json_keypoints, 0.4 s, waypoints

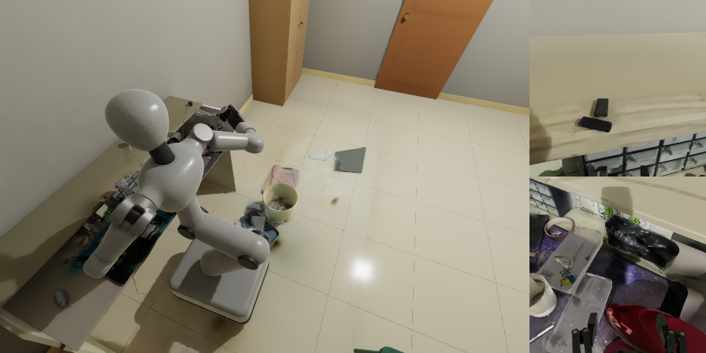R 257 -537 159, 71 38 -59, 48 -88 1, 69. L 450 -10 70, 92 -23 -32, -24 -97 3, 41. Camera -610 515 1236, 24 -61 -75, -93 -36 0
{"right": {"points": [170.9, -583.0, 229.8, 235.2, -497.8, 159.1, 277.9, -576.3, 159.8]}, "left": {"points": [340.1, 17.9, 108.1, 443.1, -39.7, 70.7, 457.5, 19.1, 68.8]}}

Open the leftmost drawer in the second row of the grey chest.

{"left": {"points": [336.0, 13.7, 104.3, 448.7, -23.9, 69.1, 451.1, 37.4, 64.9]}}
